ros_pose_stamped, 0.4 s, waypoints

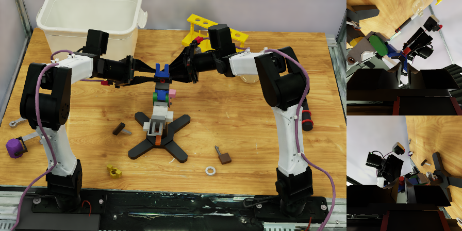R 353 48 180, 3 97 -25, -21 -24 -95, 14. L 320 83 205, 21 -88 -42, 83 -7 56, 16. Camera -668 0 1199, 64 2 -77, 3 -100 0
right_pose: {position: {x: 0.3528, y: 0.0477, z: 0.1799}, orientation: {x: -0.786, y: 0.093, z: 0.053, w: 0.609}}
right_gripper: {position: 0.0142}
left_pose: {position: {x: 0.3199, y: 0.0828, z: 0.2046}, orientation: {x: 0.710, y: 0.457, z: -0.176, w: 0.506}}
left_gripper: {position: 0.0164}

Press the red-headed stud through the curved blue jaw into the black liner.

right_pose: {position: {x: 0.3230, y: 0.0549, z: 0.1867}, orientation: {x: -0.778, y: 0.058, z: 0.111, w: 0.615}}
right_gripper: {position: 0.0000}
left_pose: {position: {x: 0.3366, y: 0.0883, z: 0.2030}, orientation: {x: 0.707, y: 0.469, z: -0.139, w: 0.511}}
left_gripper: {position: 0.0000}
